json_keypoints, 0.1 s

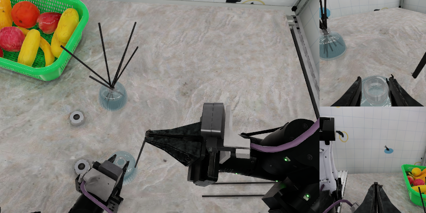R 149 -36 323, 17 98 7, 98 -18 7, 3. L 180 24 74, 85 -48 -21, -50 -87 -1, 30. Camera 4 -5 708, 45 -9 -89, -3 -100 9
{"right": {"points": [127.8, -153.7, 315.4, 137.6, -33.8, 322.6, 160.0, -37.9, 324.1]}, "left": {"points": [77.7, 81.7, 98.9, 167.4, 2.0, 73.8, 192.3, 45.5, 74.5]}}

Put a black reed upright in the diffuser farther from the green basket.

{"right": {"points": [125.5, -153.3, 322.7, 136.4, -34.8, 341.3, 156.4, -38.9, 343.9]}, "left": {"points": [77.7, 81.7, 98.9, 169.0, 4.9, 73.9, 190.3, 42.0, 74.4]}}
